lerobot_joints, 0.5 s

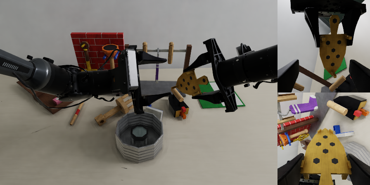R joints 2 97 -52 73 36 1, 387 -155 177, 51 60 -62, -57 -30 -76, 64. L joints -27 124 -72 61 -58 12, 396 -76 187, 27 -96 -11, -65 -9 -76, 77. Camera 5 -20 452, 78 1 -62, 0 -100 -2
{"right_j1.pos": 2.4, "right_j2.pos": 96.7, "right_j3.pos": -52.1, "right_j4.pos": 73.4, "right_j5.pos": 35.8, "right_j6.pos": 1.2, "right_grip.pos": 64, "left_j1.pos": -26.8, "left_j2.pos": 123.7, "left_j3.pos": -71.8, "left_j4.pos": 61.4, "left_j5.pos": -58.2, "left_j6.pos": 11.9, "left_grip.pos": 77}

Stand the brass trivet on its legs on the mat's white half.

{"right_j1.pos": 4.5, "right_j2.pos": 105.5, "right_j3.pos": -52.3, "right_j4.pos": 34.3, "right_j5.pos": -6.1, "right_j6.pos": -2.0, "right_grip.pos": 22, "left_j1.pos": -25.9, "left_j2.pos": 122.9, "left_j3.pos": -70.2, "left_j4.pos": 62.9, "left_j5.pos": -59.1, "left_j6.pos": 12.3, "left_grip.pos": 78}
